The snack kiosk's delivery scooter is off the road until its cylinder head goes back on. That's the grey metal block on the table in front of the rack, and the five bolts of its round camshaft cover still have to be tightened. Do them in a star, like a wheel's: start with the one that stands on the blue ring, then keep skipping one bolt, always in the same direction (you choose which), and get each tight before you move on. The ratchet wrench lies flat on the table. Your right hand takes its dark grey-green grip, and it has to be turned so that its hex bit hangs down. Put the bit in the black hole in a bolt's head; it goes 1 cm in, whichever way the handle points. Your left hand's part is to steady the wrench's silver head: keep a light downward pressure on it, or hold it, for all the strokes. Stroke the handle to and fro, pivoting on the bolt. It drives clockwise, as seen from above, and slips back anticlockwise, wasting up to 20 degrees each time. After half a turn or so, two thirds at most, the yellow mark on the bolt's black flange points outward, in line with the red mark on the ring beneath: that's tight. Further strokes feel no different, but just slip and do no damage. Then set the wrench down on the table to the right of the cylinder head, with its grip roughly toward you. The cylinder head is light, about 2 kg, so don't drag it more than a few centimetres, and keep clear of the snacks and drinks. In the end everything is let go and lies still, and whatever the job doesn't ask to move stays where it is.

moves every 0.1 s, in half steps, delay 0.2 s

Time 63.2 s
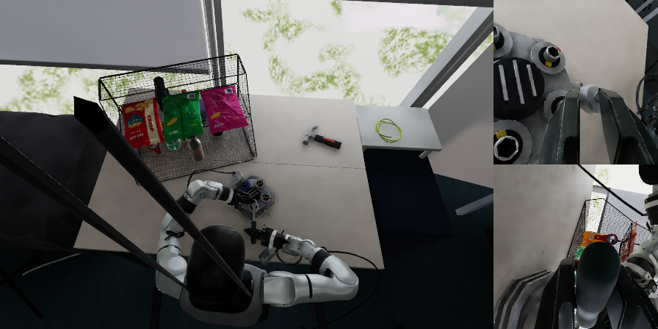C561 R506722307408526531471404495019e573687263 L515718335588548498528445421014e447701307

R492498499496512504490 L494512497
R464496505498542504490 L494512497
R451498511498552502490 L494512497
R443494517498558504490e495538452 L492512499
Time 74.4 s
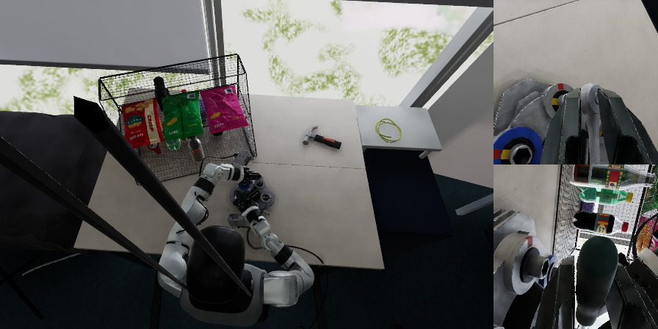C561 R498721344452524584481403516018e551717271 L521718360580557521557442442013e465684314

R552496459498430504490 L494514499
R557496466497432506490 L496514498
R552498475496442504490 L496512496
R548502481498450502490 L494512497
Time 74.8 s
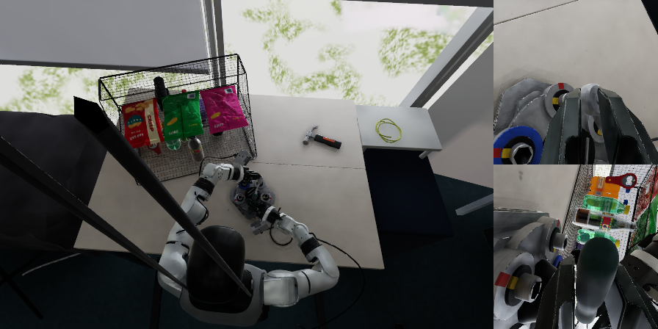C561 R507721335420525554473404504019e566701272 L520718360580557521557441443013e465684314

R531500491500472502490 L494512497
R516502497498488502490 L494512497
R506502499 L494514497
R504504500 L494514497
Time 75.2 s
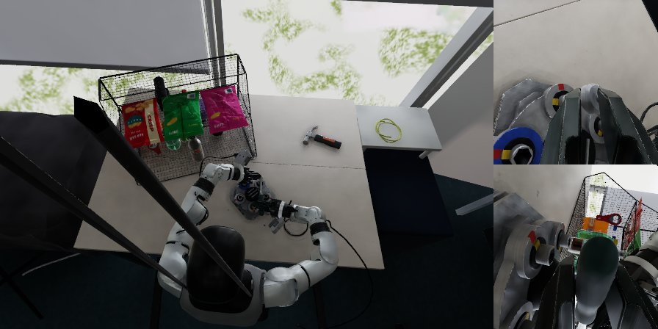C561 R514720332408524531474403498018e565695281 L521718360579557521557442442013e465684314

R502504500 L494512497
R502504500 L494512497
R502504500 L494512497
L494512497
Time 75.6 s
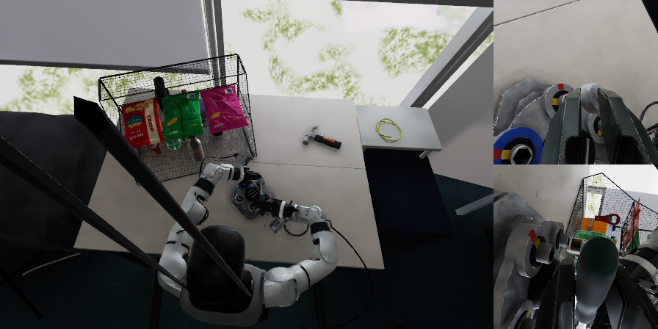C561 R514720332408523530475403498018e565695281 L521718360579557521557442442013e465684314

L494512497
L494512497
L494512497
L494514497
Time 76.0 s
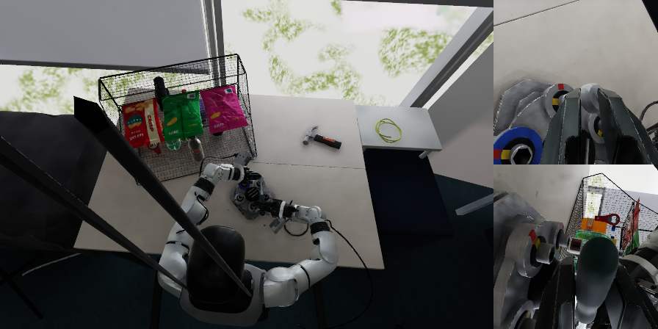C561 R514720332407523530475403498018e565696280 L521718360579557521557442442013e465684314

L494512497
R492502503500510498490 L494512497
R484502505500520498490 L494512497
R469500513500538500490 L494512499
R458498518500550500490 L494514499
R452496527500558502490 L492514499
R453494531498560502490 L492514499
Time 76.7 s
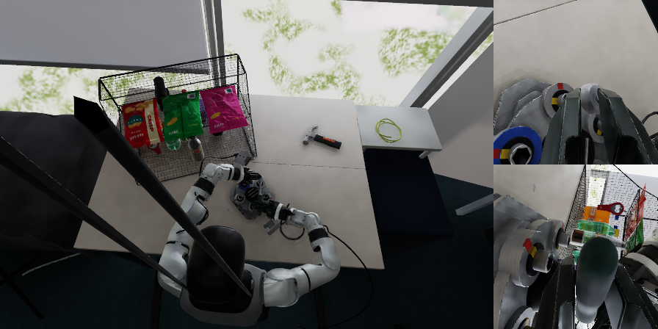C561 R511721333413523543474403500018e566699275 L521718360580557521557441442013e465684314

R455494538498564500490 L494512499
R458494544500568500490 L494512499
R468496541502562498490 L492514499
R477496536502552498490 L492514499
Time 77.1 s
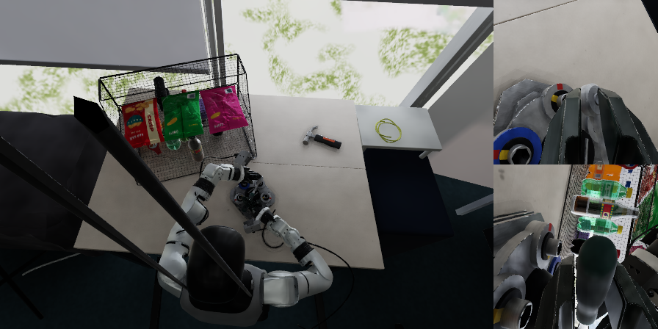C561 R502721339434524571478403511018e561709269 L521718360580557521557442442013e465684314

R500498500502508496490 L492512499
R521498470502468498490 L492514499
R537498450502436500490 L492514499
R546494451498430504490 L492514499
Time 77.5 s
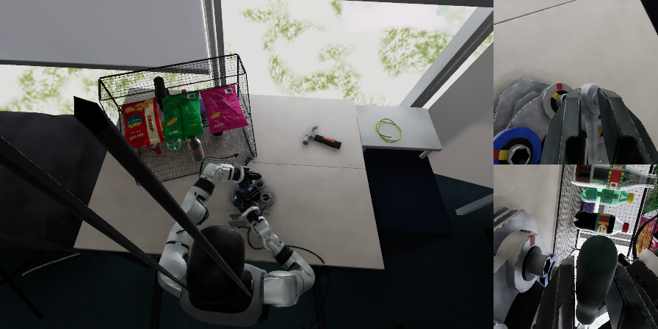C561 R499721343449525582478404515018e553715271 L521718359580557521557441442013e465684314

R550494459497428506490 L492512501
R553492467497432508490 L494512499
R550496477495442509490 L494514499
R547498484497450506490 L494512499
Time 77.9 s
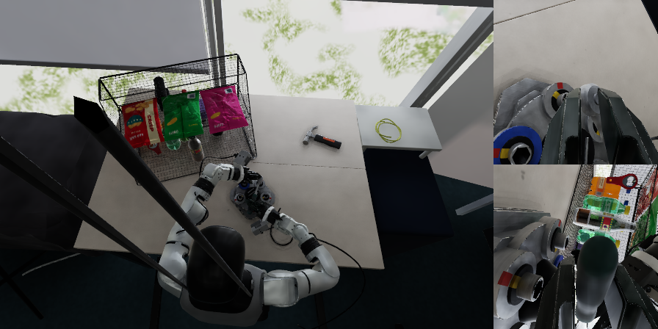C561 R507721335420526554472404503018e566701272 L521718359580557521557441442013e465684314

R521500492496482504490 L492514499
R498504500496508502490 L492514499
R473498513500536502490 L492512499
R460498518500550500490 L492514499
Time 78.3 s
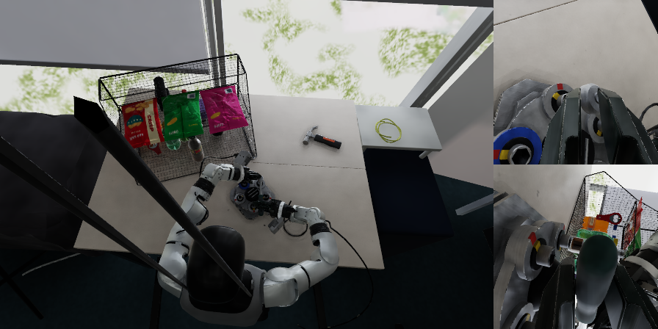C561 R513721332409524533474403498018e565696279 L521718360580557521557442442013e465684314

R454498524498558500490 L492514499
R453494531500560500490 L490514501
R455494538500564500490e448582477 L492512501
R458496544500568500490e421590491 L492514501
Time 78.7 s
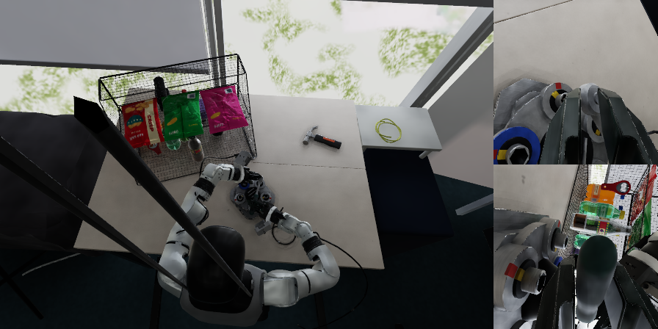C561 R507721335419523554475403504018e566701271 L521718359580556520556441442013e465684314

R468496539500560500490 L490512501
R477496536502552498490 L492512501
R500498500502508496490 L492512501
R521500470502468496490 L490512501
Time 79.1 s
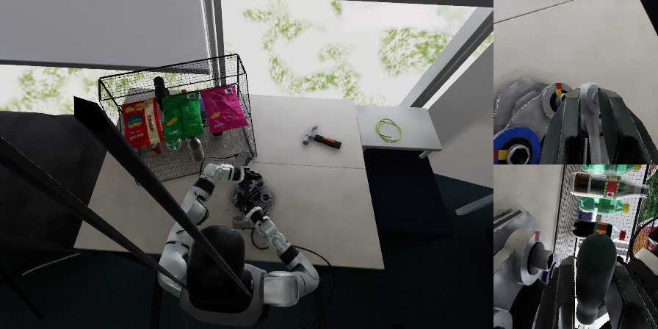C561 R499721342445523580480403515018e554715269 L521718359580556520556441442013e465684314

R539498450502436498490 L492512501
R548494453498430504490 L492512501
R552494459497430506490 L492514501
R555492469497434508490 L492512501
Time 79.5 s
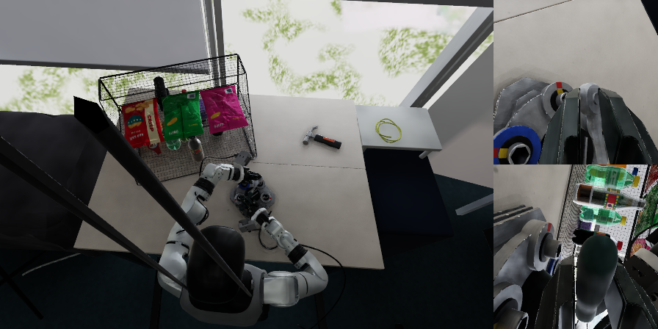C561 R503721338434525571473404509018e561709270 L521718359580557520557441443013e465684314

R550494475495442509490 L492512501
R547498484496450504490 L494512499
R522500494496482504490 L494512499
R496498502498508504490 L492512499
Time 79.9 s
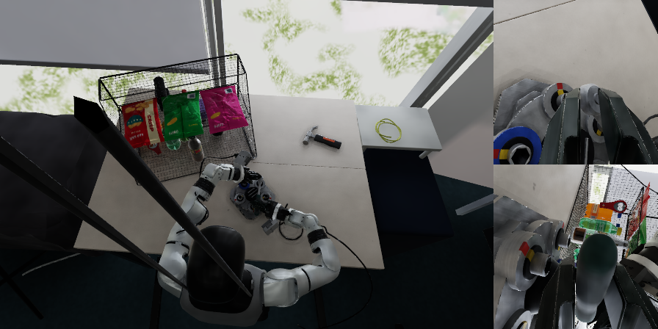C561 R510721333413525542472404500018e566698275 L521718359580557521557441442013e465684314

R471498513500536502490 L492512499
R460498518500550500490 L494512499
R452494527500558502490 L492512499
R453496531498560502490 L492512501
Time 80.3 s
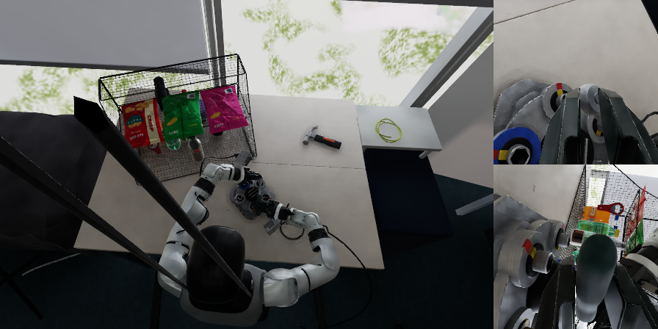C561 R510721333413523543474403500018e566699275 L521718359580557521557441442013e465684314

R456494540500564502490 L492512501
R460496542500568498490 L490512501
R468496541500562498490 L492512499
R477496536502552498490 L492512499
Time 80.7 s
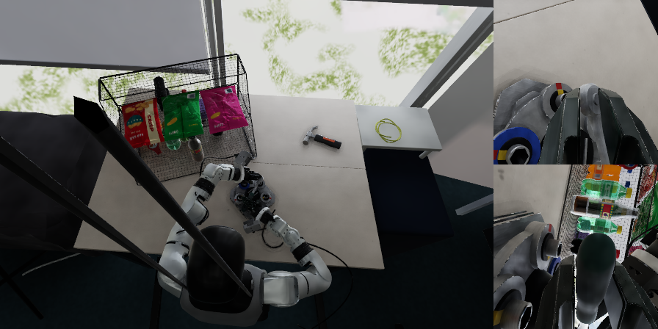C561 R502721339434523571478403511018e560710269 L521718359580557521557441442014e465684314

R490498519502530498490 L492512499
R497498506502514498490e472518497 L492512499
Re489508493 L492512499
L492512499
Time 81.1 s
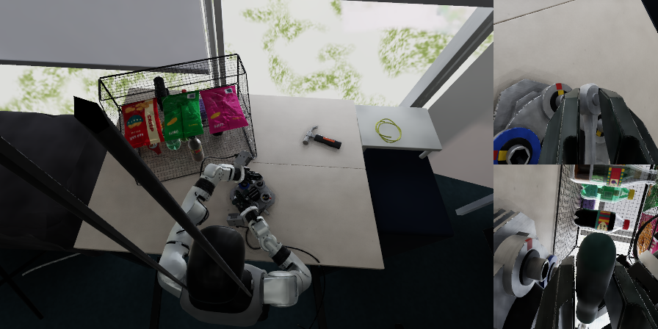C561 R498721345455524586481403517018e549718271 L521718359580557521557442442014e465684314

L492512499
L492512499
L492512499
L492512499
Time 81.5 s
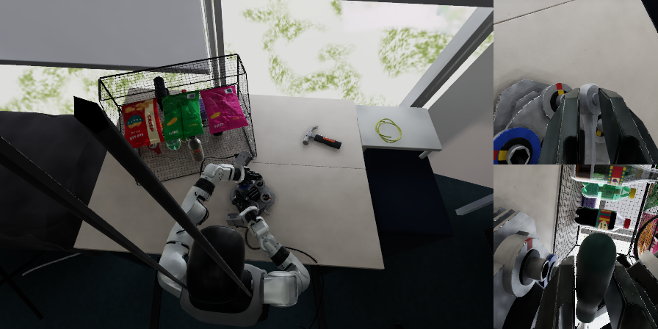C561 R498721345456524586480404517018e548719270 L521718359580557521557442442014e465684314

L492512499
L492512499
L492512499
L492512499
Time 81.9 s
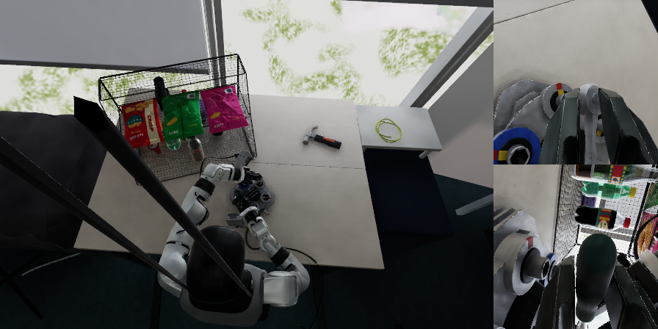C561 R498721345456524587480404517018e548719270 L521718359580557521557442442014e465684314

L492512499
R498496500 L492512499
R498494500 L492512499
R498492500 L492494501
R498488500 L490480503
R498482500 L488464505
R496476500 L491448509
R494470501 L495444515506498495500
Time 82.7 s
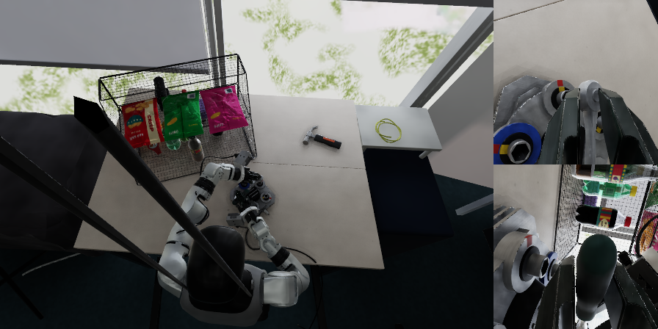C561 R498720345457525587480404518018e548719270 L520718359578559520558442443014e465683314

R494466501 L502440516509500491500
R491472491504490500490 L497444512511500491500
R490472483504484500490 L495444507511500489500
R486480455502460500490 L473450491515500487500
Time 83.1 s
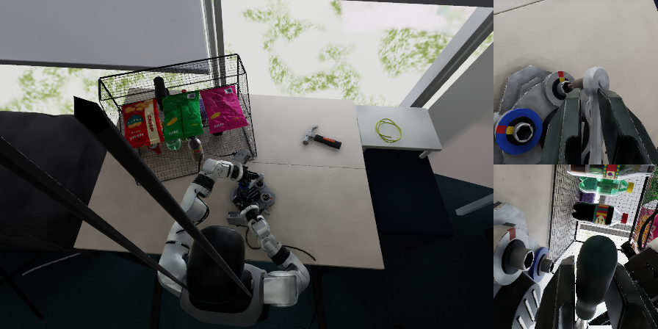C561 R499717345458525587480404518018e549718271 L518715358575564518561443445013e464680314

R483488431500440500490 L459452474519500486500
R489496405498416502490 L436448458527500483500
R486490391499398508490 L432436442532504481500
R500494396495394509490 L418438443534500481500
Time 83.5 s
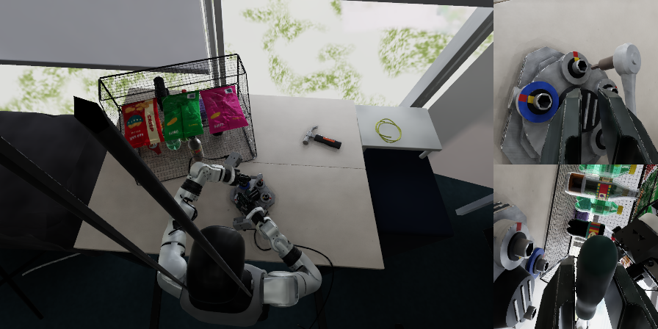C561 R500715338441526576473404511018e558712269 L509717354574564520563445446013e453689312

R509492405493396511490 L420438441534500481500
R515498428493416509490 L433448452529500483500
R519510444490432505490 L448454463525500486500e429506448
R517516468490460503490 L470462483521500488500e448496465
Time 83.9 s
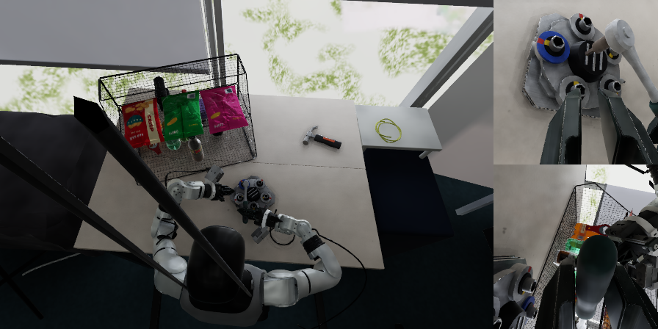C561 R499714322408524529473404493018e567699272 L493716342576559527561449439013e438702303

R514516483492478501490 L487468495517498486500
R509508493494492501490 L502470504513498487500
R504496500 L497470514513496491500
R502490502 L500468516511496491500
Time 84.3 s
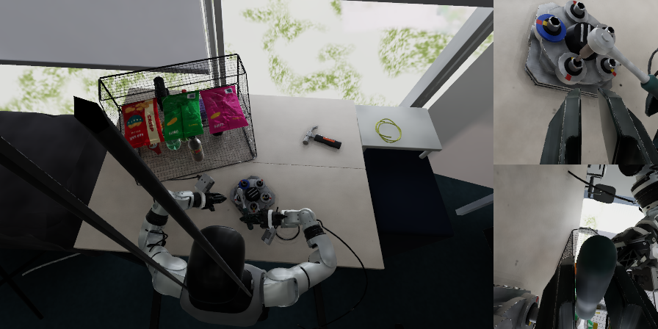C561 R501717316403525506475404491018e565698279 L488715336578556529558452435013e430703296

R502490502 L498470518509496491500
R502490502 L498470516509494491500
R502490502 L498472516509494493500
R502490502 L499476512507496493500
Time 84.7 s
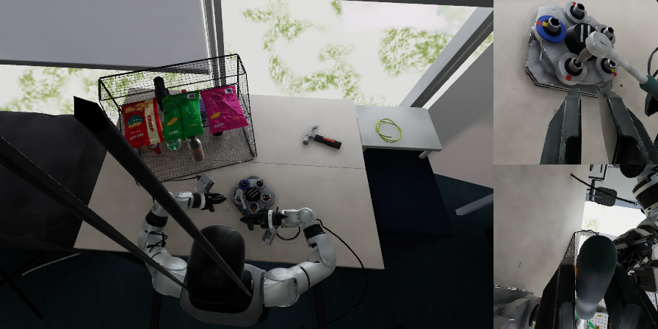C561 R501718315403526504474404491018e564698279 L487715336578554530558452434013e429704295

R500492502 L503484506
R500492502 L502490502
R500496502 L500496502
hold
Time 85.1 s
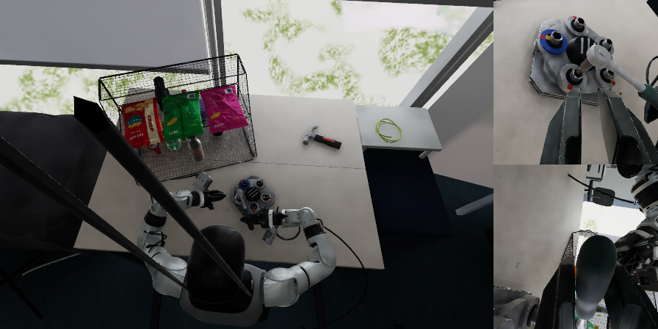C561 R501717315403524503475403491018e564698279 L487712338579551533558453434013e429703295

hold
hold
hold
R504500500500500502490 L504500504
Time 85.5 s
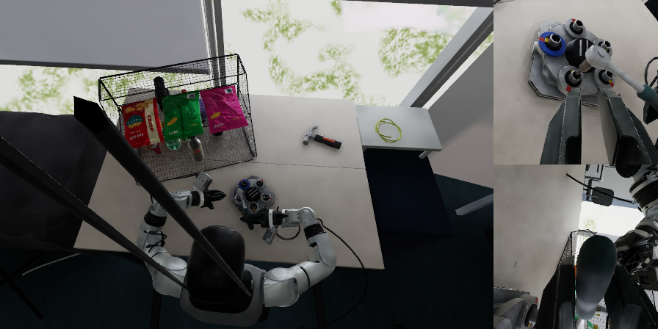C561 R501716316403524503476403491018e564698280 L487711338580551533558453434013e429703295

R508500497501498506490 L511500507
R508506497 L528504515
R504514496 L544510520
R502518496 L551518525
R500520498 L547524526
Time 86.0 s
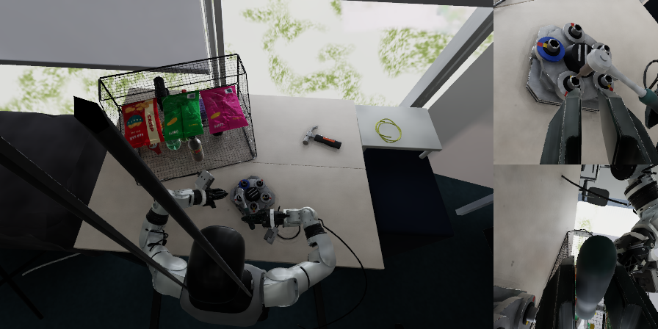C561 R502716316402521503479403490018e564699280 L490711340580550533557453433013e431703297

R500520498 L536530517
R502520498 L525532510
R502520498 L516532500
R500520498e500496502 L514534495
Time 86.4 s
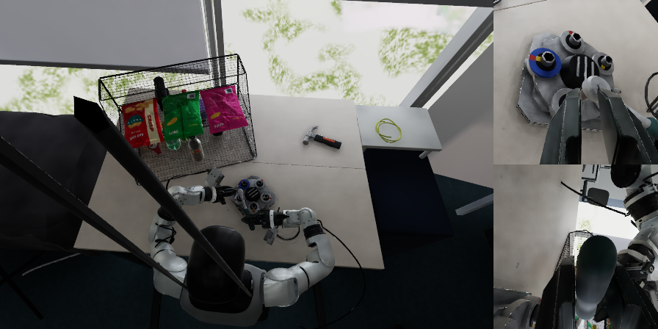C561 R502718315402521503479403490018e564700279 L497714343580550533558452434013e436704300

R500514498e502494502 L511528491
R498510498 L509524489
R490506499500508498490 L507520487
R484504498502516498490 L507518487496504504500
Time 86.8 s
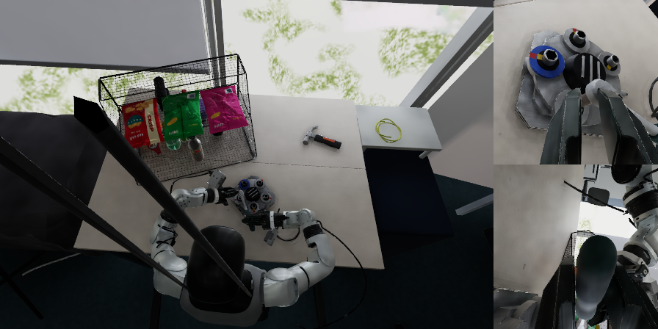C561 R503720315402521503479403491018e564700279 L499718344580549535558452434013e437706299

R466502501500534498490 L505518487496504504500
R454502502500548498490 L505518487496504504500
R445502509500558498490 L505518487496506504500
R441498516502562498490 L503518488495504507500
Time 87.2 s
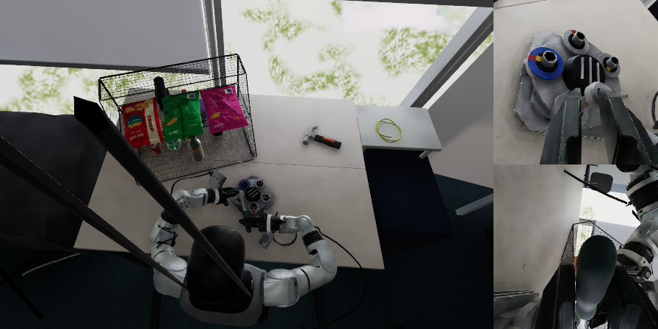C561 R499720315403521516478403494018e564702273 L499718344580548536558452434013e437707299

R440500524500568498490 L503516488495504507500
R443500532502572496490 L501516490494504505500
R457500532502562496490 L499514490496504504500
R470500527501550494490 L499516490496502504500
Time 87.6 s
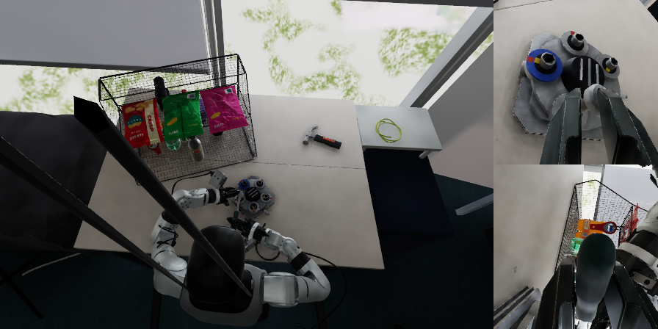C561 R488720318416520550479402504018e559712262 L500718344580548536558453433013e438707299

R502502502503508494490 L497514490496502504500
R528502481504474496490 L497514490496502504500
R551498467504440498490 L497514490494502505500
R561492468498428504490 L497514492496502504500
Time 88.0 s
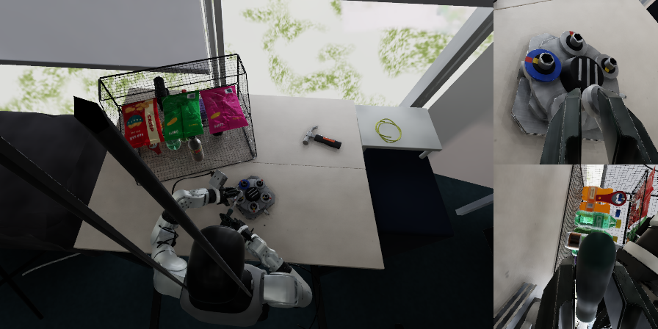C561 R483720322429521567479403509018e549721258 L500718344580548536558453433013e438707299

R568496477496428504490 L497514492496502504500
R569494485495430507490 L497514494496502504500
R558496493495442507490 L497514494496502504500
R550498499496454504490 L497514494496502504500
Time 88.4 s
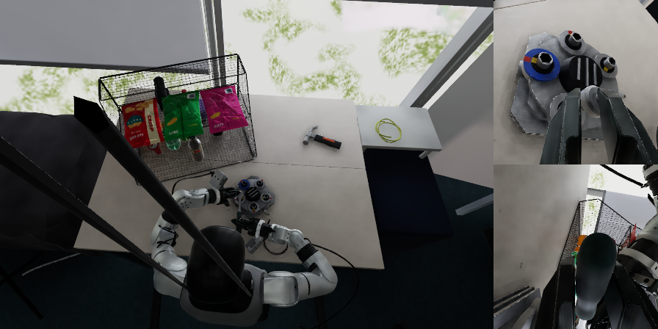C561 R493721316409524533473404496018e565705267 L500718344581548535557453433013e438707299

R522502500496484504490 L495514494
R500504500498508502490 L495514494
R472502503500534502490 L495514494496500504500
R456500504500548498490 L494514497496500504500
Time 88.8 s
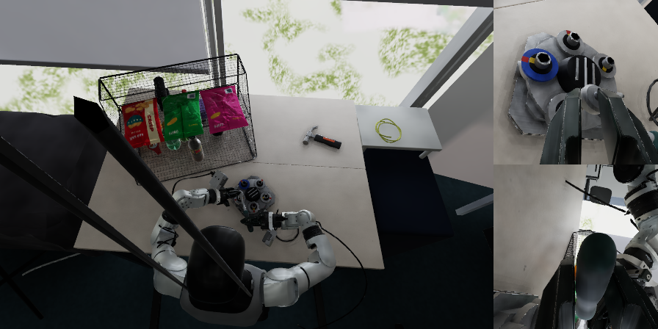C561 R502720315403522504478403491018e564699279 L501718343581547534556452433013e438707299

R445498511500558498490 L494514497496500504500
R443500515500562498490 L494514497496500504500
R440498526500568498490 L494514499496498504500
R445500533502572496490 L494514499497498506500
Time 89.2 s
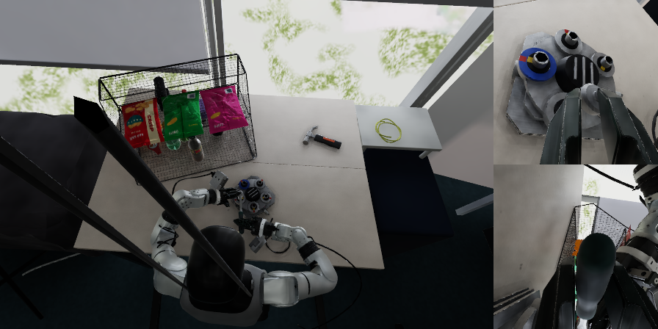C561 R494721316408520532478402498018e564706267 L501718343582547534556452432013e438707299

R457500534501562494490 L494514499497498506500
R470500527503550494490e413556468 L492514499497498506500
R502502502503508494490e487508489 L494514499
R528502481503474494490 L494514499
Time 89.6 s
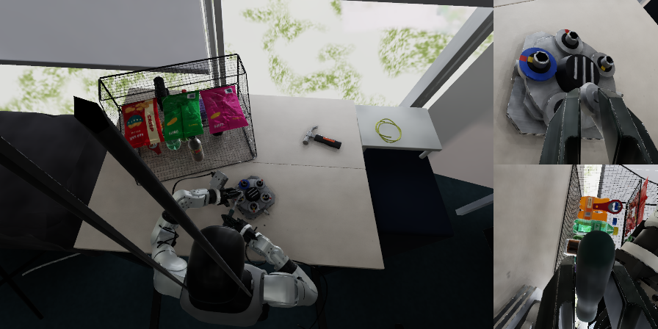C561 R484720321426521564480402508018e553718259 L501718343581547534556452433013e438707299

R553500467504440496490 L494514499
R563498468498430502490 L494514499
R568494475496426504490 L494514499
R569498483494430505490 L494514499
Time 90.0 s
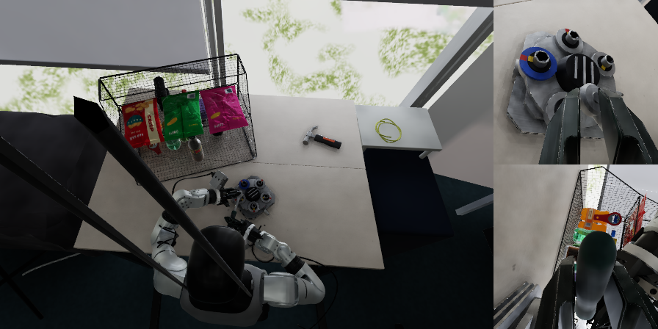C561 R489721318416523549474403500019e558713262 L501718343581548534556452433014e438707299

R558498495495444507490 L494514499
R548500497494454505490 L494514497
R528502499496474504490 L494514497
R514506499496490500490 L494514497
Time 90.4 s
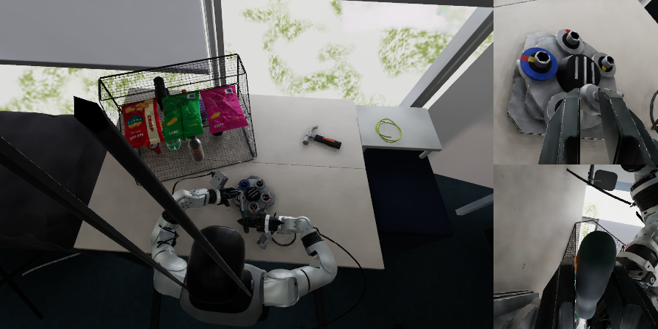C561 R500721315403523511476403491018e565701275 L501718343581548534557452433014e438707299

R504504500 L494514497
R502504500 L494514497
R502504500 L494514497
L494514497
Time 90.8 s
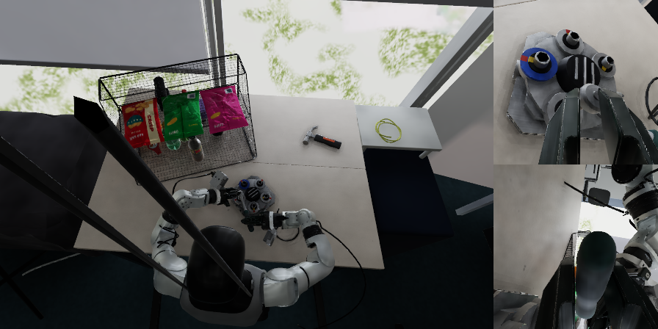C561 R502720315402521503479403491018e564700279 L501718343581548534557452433014e438707299

R502504500 L494514497
L494514497
L494514497
L494514497
L494514497
L494514497
L494514497
R494502499500508500490 L494514497
R486502499500516500490 L494514497
R466500501500536500490 L494514497
R452500503500548500490 L494514497
R443494511500558500490 L492514499
R441496516500562498490 L492514499
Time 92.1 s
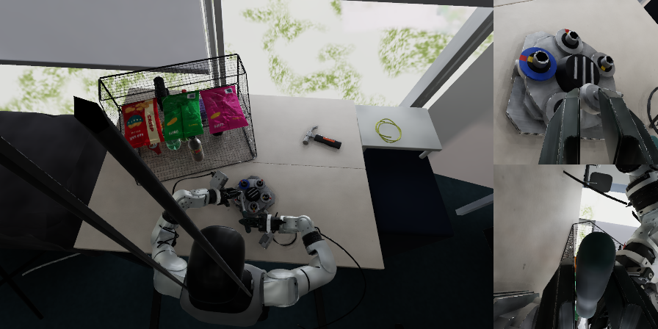C561 R500721315403520512479403493018e565702275 L501718343581548534556452433014e438707299

R440496526500566498490 L492514499
R443496534502572498490 L494514499
R457498532502562496490 L494514499
R471498529502550496490 L494514499
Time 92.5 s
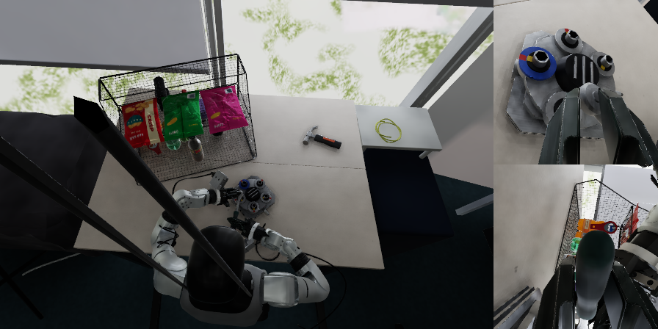C561 R488721318416520550479402503018e559713262 L501718343581548534556452433014e438707299

R502498502502508496490 L494512499
R524498482502472498490 L494514499
R551496467500440500490 L494514499
R561494468496430504490 L494512499
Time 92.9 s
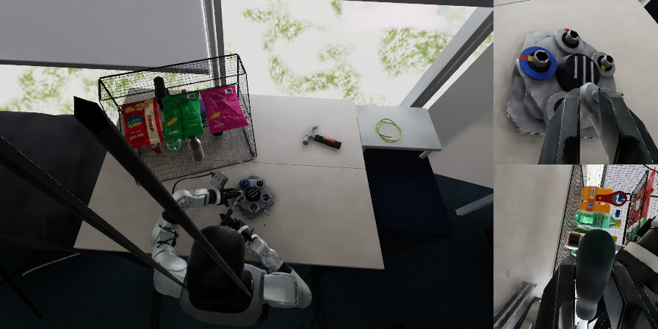C561 R483721322429521567478403508018e548721258 L501718343581548534556452433014e438707299

R568492477495428507490 L494514499
R567494484493430507490 L494514499
R556494493493442507490 L494514499
R548498497495452507490 L494514499
